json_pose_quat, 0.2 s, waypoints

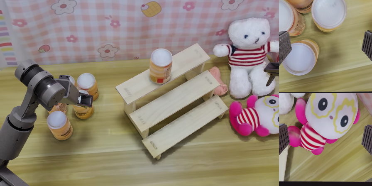R 446 -410 173, -2 0 -100, -69 -72 2, 81. L 460 206 146, 28 -7 -96, -18 -98 2, 80. Camera 21 30 957, 49 -3 -87, -5 -100 0
{"right": {"position": [0.446, -0.410, 0.173], "rotation": [0.005, 0.929, -0.371, -0.011], "gripper": 0.081}, "left": {"position": [0.460, 0.206, 0.146], "rotation": [0.023, 0.985, -0.089, 0.146], "gripper": 0.080}}

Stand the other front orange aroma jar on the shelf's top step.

{"left": {"position": [0.437, 0.254, 0.124], "rotation": [0.009, 0.990, -0.047, 0.134], "gripper": 0.081}}
